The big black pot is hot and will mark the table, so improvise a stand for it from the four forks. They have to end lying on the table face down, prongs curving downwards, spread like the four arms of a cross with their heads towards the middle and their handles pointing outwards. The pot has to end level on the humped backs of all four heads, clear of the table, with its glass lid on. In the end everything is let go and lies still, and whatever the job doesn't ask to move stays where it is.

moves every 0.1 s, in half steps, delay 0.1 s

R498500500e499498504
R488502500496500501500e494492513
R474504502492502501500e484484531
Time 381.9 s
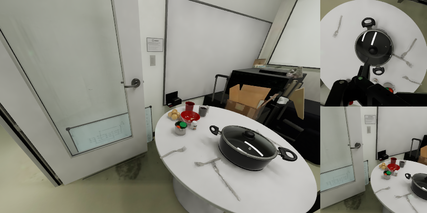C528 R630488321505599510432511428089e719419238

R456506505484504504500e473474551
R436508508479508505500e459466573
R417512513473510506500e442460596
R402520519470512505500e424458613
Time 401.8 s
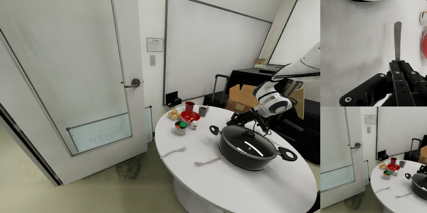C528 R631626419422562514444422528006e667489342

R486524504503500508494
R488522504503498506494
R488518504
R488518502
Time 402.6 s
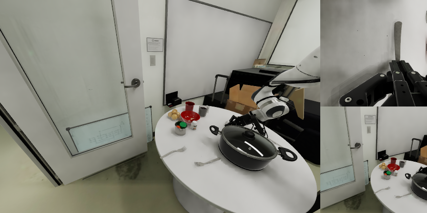C528 R630631420421560515445421527006e668495343

R491510497
R493510495
R493510495
R493510495
R493510495
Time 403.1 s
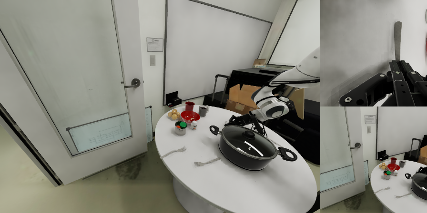C528 R630631421421559515445421527006e669495343

R495510493
R497510492
R501510494
R501510494
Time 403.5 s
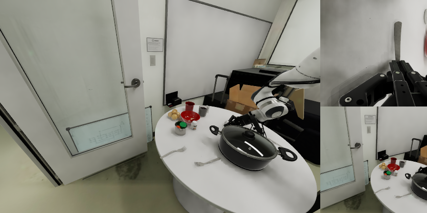C528 R629631421420558515447420526006e669496343

R501510494
R501510494
R507506491
R512502488
R520500485
R525496480
R535494476498500498514
R540492474
R546490471
R544480473497500496495
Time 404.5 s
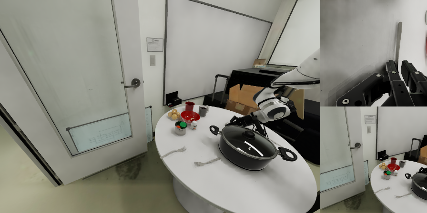C528 R632631419419557516448419526020e670496343

R546474471491500481493
R540462472485498468500
R527448480479498455517
R518442483473500445515
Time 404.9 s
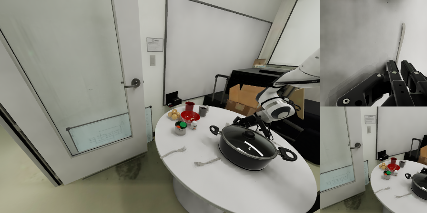C528 R638632417424564512441425529015e668492342

R504434487471502442526
R502432488471504442517
R508428501479506455514
R519424515487508468507
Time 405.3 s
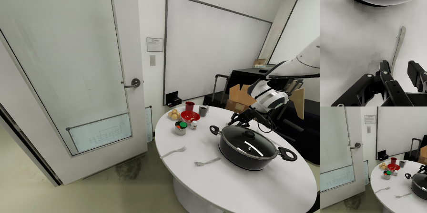C528 R636626416443582501423447536042e658485338

R528434524493516467527
R535444529496522458527
R531452530495524452527
R519456529496524448518
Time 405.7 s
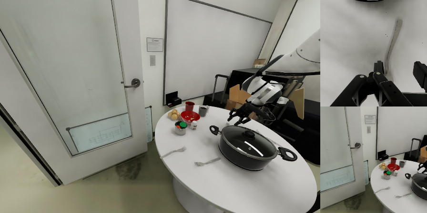C528 R639621420458591501418462542060e652482333

R510462523498518460510
R510466527498518462500
R517474532498518464500
R524476537498518464500
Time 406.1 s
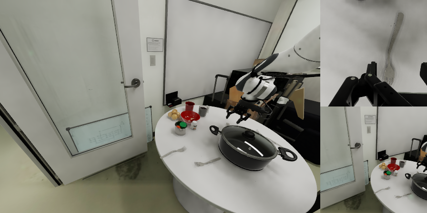C528 R638618422474596501415477548069e646482329

R519478533502514473500
R515478532502514475500
R513478530500514474500
R513474532500516472500
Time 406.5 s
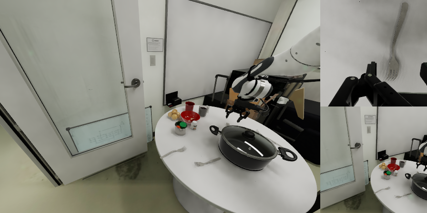C528 R640618424486599500416488552070e643486327

R509472531498514472500
R506474523499512480500
R503474518500510486500
R504474514499508492500
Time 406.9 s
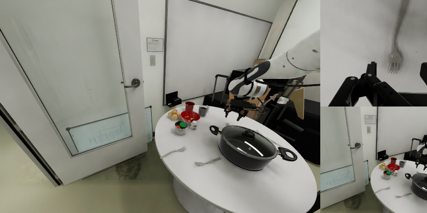C528 R641618427497600500417497556070e641490326

R506472511499506494500
R506470511499506496500
R504470512499506496500
R501474508
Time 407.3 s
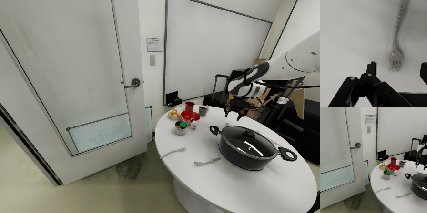C528 R642617428499600500418499557070e641491326

R498480502
R498488498
R497494494
R497496494
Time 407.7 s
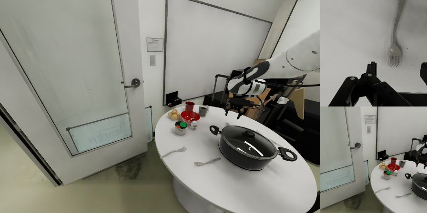C528 R642615429500600500419500558070e641491325

R499496496
R499496496
R501496496
R501498496
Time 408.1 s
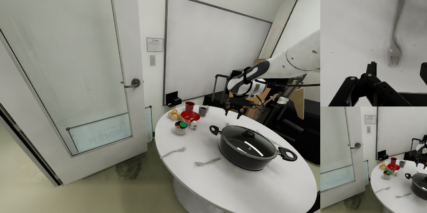C528 R642615429500600500419500558070e641490325

R501500496
hold
R497502496
R496502499
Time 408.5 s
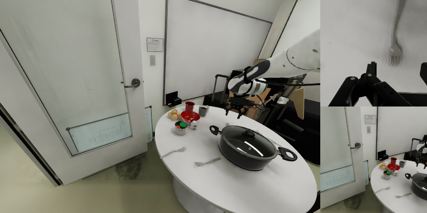C528 R642614429500600500419500559070e641490325

hold
hold
hold
hold
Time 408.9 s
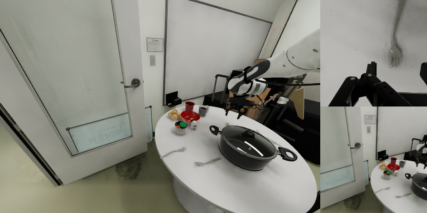C528 R642614428500600500419500559070e641490325

hold
R495528507500498500480
R490556514500498500480
R490582516502498500482
R497600521504498499492
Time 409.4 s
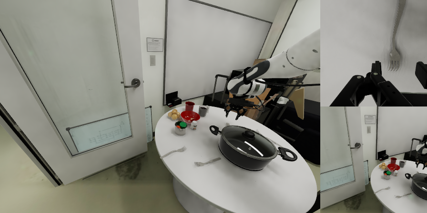C528 R640618427499600498418500558049e641492326

R503600522
R504592524506500497500
R500572526506502497500
R498556527506504499500e531550519
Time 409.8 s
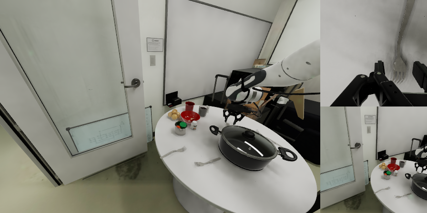C528 R641629427499600497417501556049e644499328

R496540525506504499500e529536518
R497530523506504499500
R499522522506504499500
R499518520506504499500
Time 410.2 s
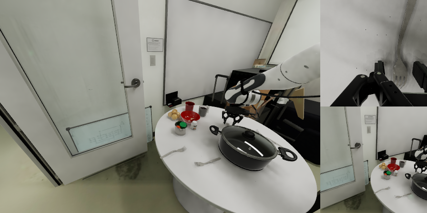C528 R640632428499600497417501556049e646502330

R500520516506504499460
R500520514506504499460
R504520512504502497460
R503516508504502497463
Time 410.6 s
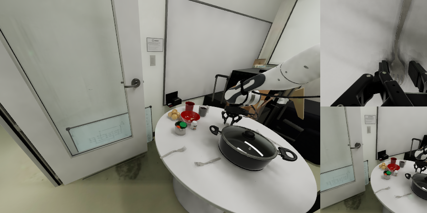C528 R640633429499600499418500558027e647502330

R503510506502500498472e513502508
R504508501502500500476e512498510
R502496498500500500476
R503484491498500502476
